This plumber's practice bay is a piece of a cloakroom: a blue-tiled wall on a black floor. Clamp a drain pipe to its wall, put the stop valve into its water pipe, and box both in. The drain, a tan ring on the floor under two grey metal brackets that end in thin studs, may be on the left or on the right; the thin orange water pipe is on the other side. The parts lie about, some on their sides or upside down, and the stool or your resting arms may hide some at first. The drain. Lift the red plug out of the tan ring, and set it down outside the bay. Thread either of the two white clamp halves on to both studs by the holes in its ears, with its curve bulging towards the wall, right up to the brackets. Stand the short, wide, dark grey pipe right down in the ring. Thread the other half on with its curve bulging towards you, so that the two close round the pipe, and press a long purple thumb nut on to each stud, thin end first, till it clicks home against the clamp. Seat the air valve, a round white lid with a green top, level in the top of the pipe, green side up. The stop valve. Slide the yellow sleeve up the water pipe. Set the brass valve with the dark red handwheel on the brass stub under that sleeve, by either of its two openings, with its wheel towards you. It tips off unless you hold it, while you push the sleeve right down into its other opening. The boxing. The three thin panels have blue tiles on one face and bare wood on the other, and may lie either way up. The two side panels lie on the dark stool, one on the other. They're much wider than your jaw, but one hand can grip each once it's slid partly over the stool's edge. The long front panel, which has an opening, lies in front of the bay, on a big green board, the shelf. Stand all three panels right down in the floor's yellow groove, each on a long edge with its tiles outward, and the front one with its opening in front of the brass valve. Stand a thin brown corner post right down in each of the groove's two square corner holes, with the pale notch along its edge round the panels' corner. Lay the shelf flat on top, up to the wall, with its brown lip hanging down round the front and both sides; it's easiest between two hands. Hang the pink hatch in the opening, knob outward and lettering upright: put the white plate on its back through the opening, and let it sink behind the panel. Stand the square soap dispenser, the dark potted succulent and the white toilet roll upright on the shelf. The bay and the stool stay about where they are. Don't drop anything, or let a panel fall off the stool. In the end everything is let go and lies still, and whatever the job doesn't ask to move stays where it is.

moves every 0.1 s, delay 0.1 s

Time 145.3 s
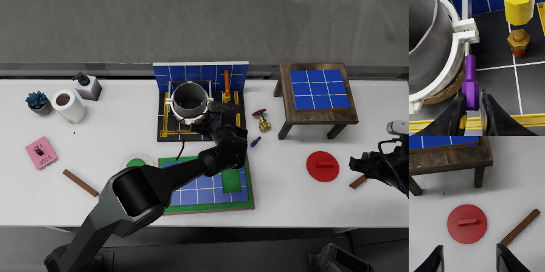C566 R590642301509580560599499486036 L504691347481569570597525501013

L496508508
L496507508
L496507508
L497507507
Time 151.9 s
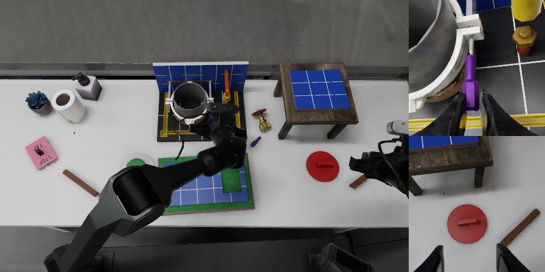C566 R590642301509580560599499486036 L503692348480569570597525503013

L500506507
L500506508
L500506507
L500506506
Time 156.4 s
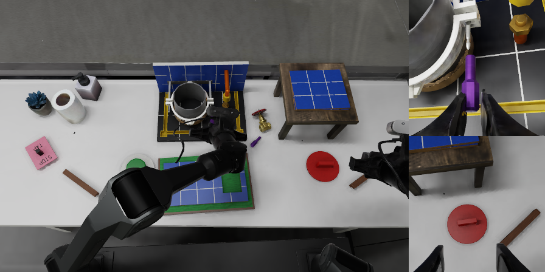C566 R590642301509580560599499486036 L504693345481570569597525502013

L498503505
L498503506
L498504508
L498504508
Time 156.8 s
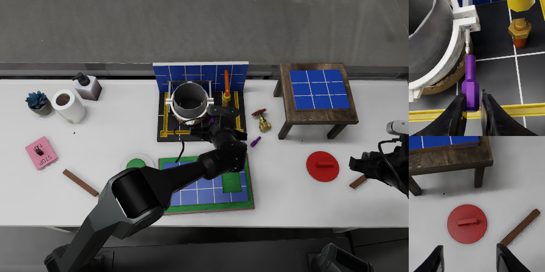C566 R590642301509580560599499486036 L504693345481569569597525502013

L498504508
L499504508
L499504508
L499504509
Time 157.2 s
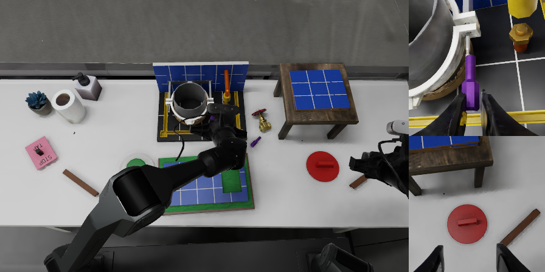C566 R590642301509580560599499486036 L504692347481569570597525502013

L498504510
L498504510
L499504509
L499505508
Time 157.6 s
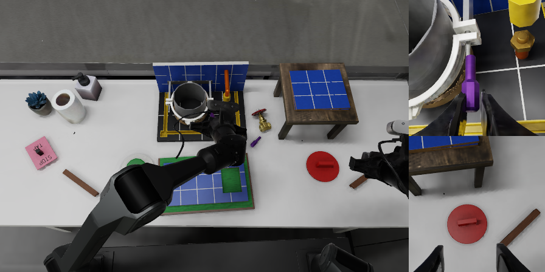C566 R590642301509580560599499486036 L503692349480569570597525502013

L499505506
L499504504
L498504504
L498504503
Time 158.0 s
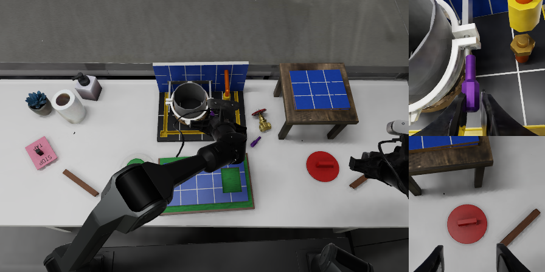C566 R590642301509580560599499486036 L504693350480569570597525502013

L498504503
L499504502
L499504502
L499504501
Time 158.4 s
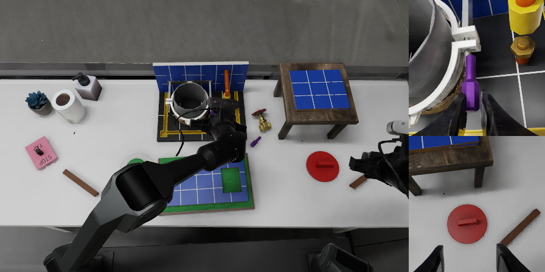C566 R590642301509580560599499486036 L504692351481569569597525502013

L499503500
L499503500
L499503500
L499503499
L498502499
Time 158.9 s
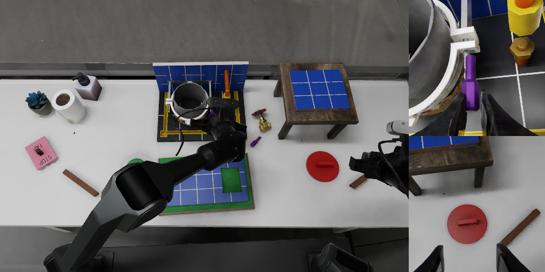C566 R590642301509580560599499486036 L504693351481569569597525502013

L498502499
L498502499
L498502499
L498502499
L498501500
L498501500
L498501500
L498501500
L498501500
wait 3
L499501494
L500500489
L500500488
L499497488
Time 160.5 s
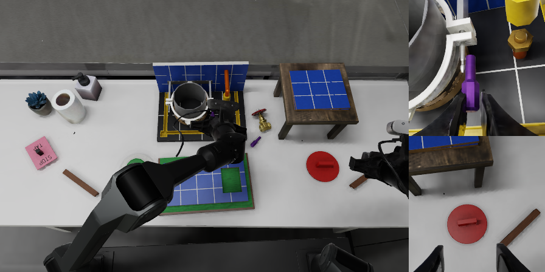C566 R590642301509580560599499486036 L503695349480571568597526501012

L506490490503501498490
L510486491504502497490
L512483491504502496490
L514481492504503497490
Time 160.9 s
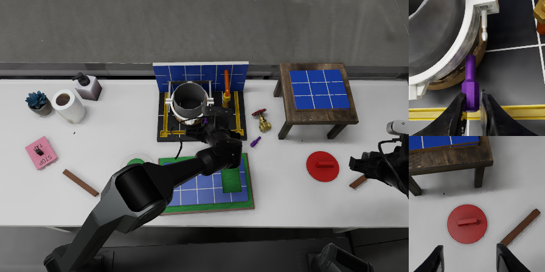C566 R590642301509580560599499486036 L499699346476572565596528505012

L515481492505504497490
L515482494505504497490
L515482497504504497490
L516482499504504497490
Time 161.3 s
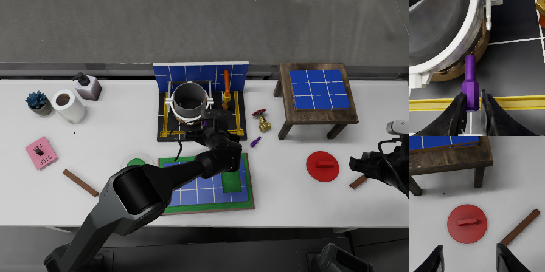C566 R590642301509580560599499486036 L498698344475572565596528505012

L516482499504504497490
L516482499504504497490
L516482499504504497490
L514484500504504497490
L510488501503503498490
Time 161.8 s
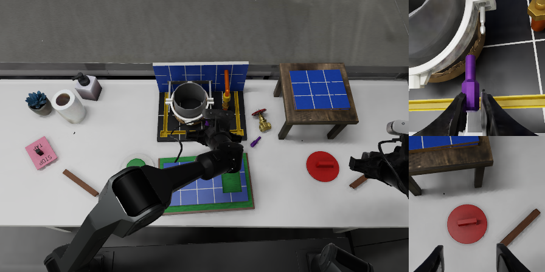C566 R590642301509580560599499486036 L500697344477571566596527504012

L506494501
L503498501
hold
hold
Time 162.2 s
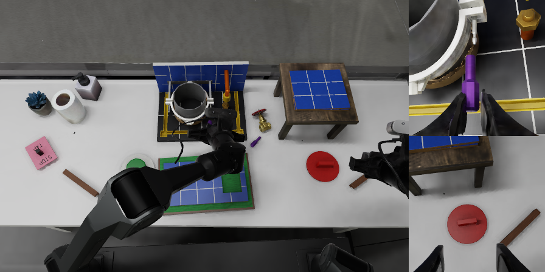C566 R590642301509580560599499486036 L502694344479570569597526503012

hold
L502500502
L503499504
L502500503
L500502502
L498504501
L498504501
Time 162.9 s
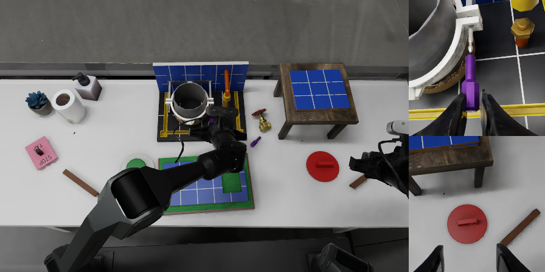C566 R590642301509580560599499486036 L503692345481569569597524503012

L498505501
L498505501
L498505500
L498504500
L499503500
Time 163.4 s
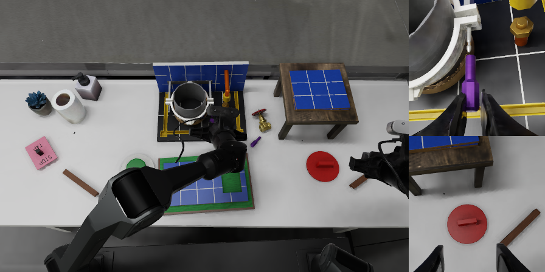C566 R590642301509580560599499486036 L503693345480569569597525502012

L499502499
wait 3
L499501502
L499501505
L499501504
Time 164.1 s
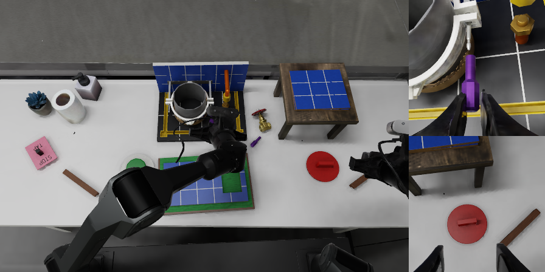C566 R590642301509580560599499486036 L503694345480570569597525502012

L500500503
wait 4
L501499501
L501499502500499499490
hold
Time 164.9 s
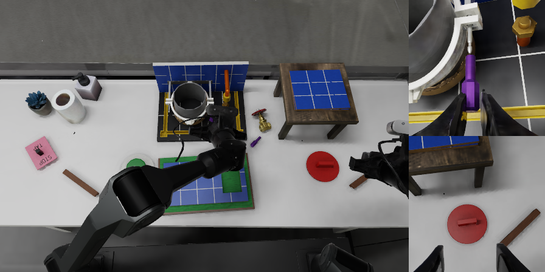C566 R590642301509580560599499486036 L503694346480570569597525502012

hold
hold
hold
hold
L498500500
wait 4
L499500501500500501490
L499500502
L499500503
L499500503
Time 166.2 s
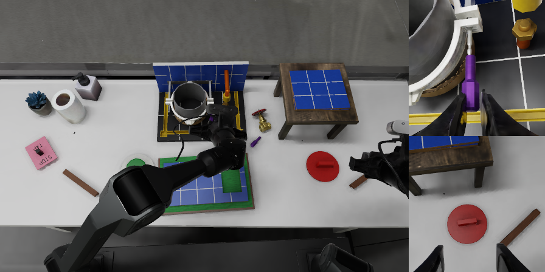C566 R590642301509580560599499486036 L503694347480570569597525503012

L500500504
L501499504
L501499505
L501499506
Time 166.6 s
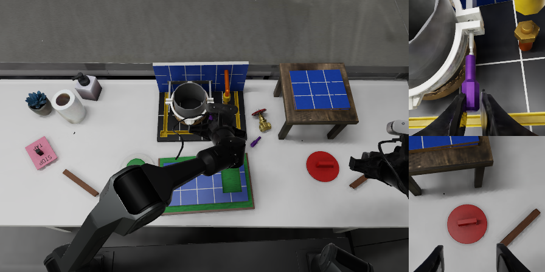C566 R590642301509580560599499486036 L503694348480570569597525503012

L501500508
L500500509
L500500508
L500500507
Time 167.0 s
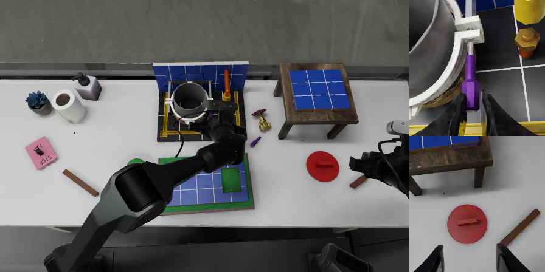C566 R590642301509580560599499486036 L503694349480570569597525503012

L500500505
L501500503
L501500502
hold
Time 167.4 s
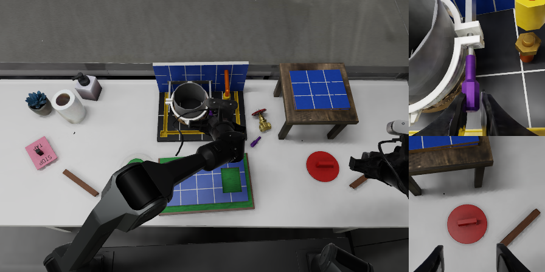C566 R590642301509580560599499486036 L503694351480570569597525503012

hold
hold
hold
hold
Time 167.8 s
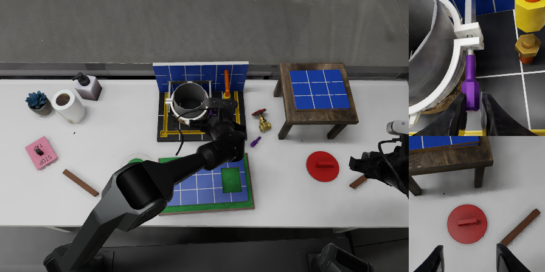C566 R590642301509580560599499486036 L503694351480570569597525503012

hold
L500500504
L500499508
L499498510
L499497511
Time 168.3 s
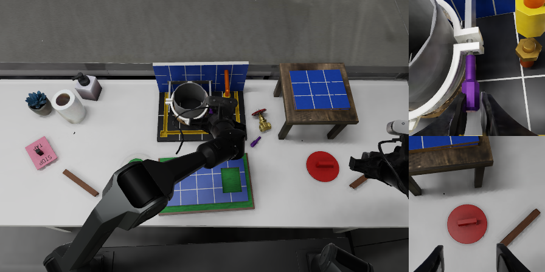C566 R590642301509580560599499486036 L503694353480570569597525503012

L499495511
L498493513
L497491513
L497490514
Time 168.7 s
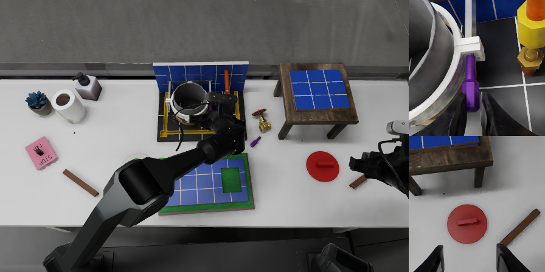C566 R590642301509580560599499486036 L503694355479571567597526503012

L497490514
L497491514
L497491514503500499490
L497491514503500498490
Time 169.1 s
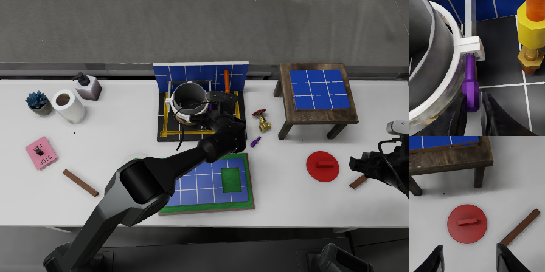C566 R590642301509580560599499486036 L503693355478572566596527503012

L498492510503501498490
L499494508503501498490
L500495506503501498490
L500495506504501498490
L501497504503501498490
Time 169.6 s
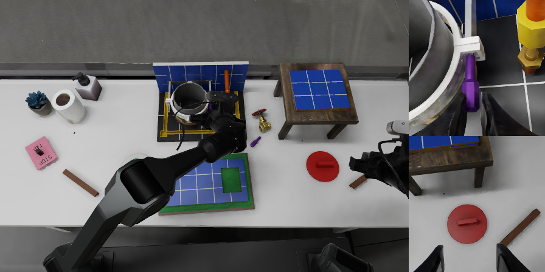C566 R590642301509580560599499486036 L503693355478572566596527503013

L501498502503501498490
L502500499503501498490
L502499500
L502499500
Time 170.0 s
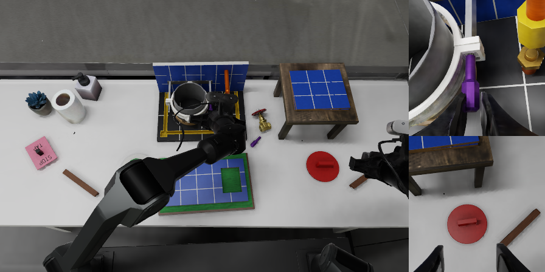C566 R590642301509580560599499486036 L503694355479571568596526503013

L502499500
L502498500
hold
hold
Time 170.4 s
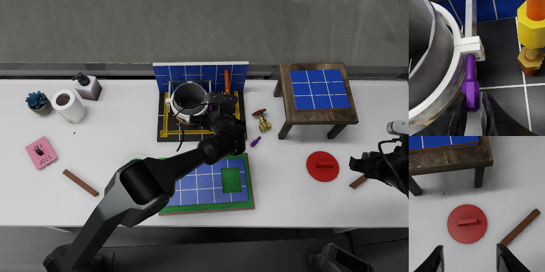C566 R590642301509580560599499486036 L503694355479570568596526503013

hold
L501498500
hold
hold
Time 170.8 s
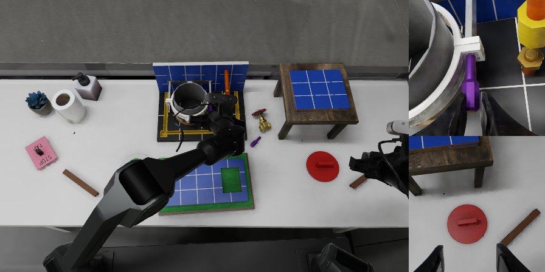C566 R590642301509580560599499486036 L503694355479570568597526503013

hold
hold
L501499500500500500514
L501499500500500500507
hold
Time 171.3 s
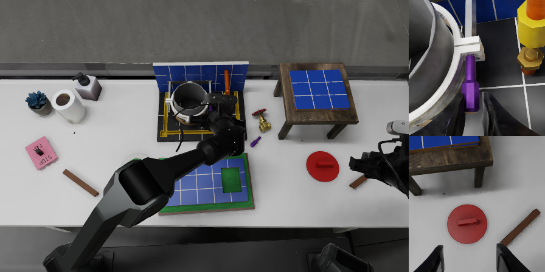C566 R590642301509580560599499486036 L503694355479570569597525503018

hold
hold
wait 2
L502493494
L503488487
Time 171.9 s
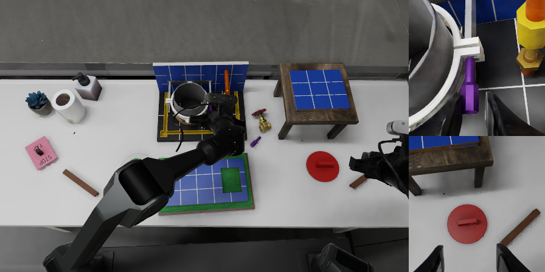C566 R590642301509580560599499486036 L503693355480570569597525503019

L508479478498502499500
L514474471496505499500
L520478472493511498500
L525483477491516497500
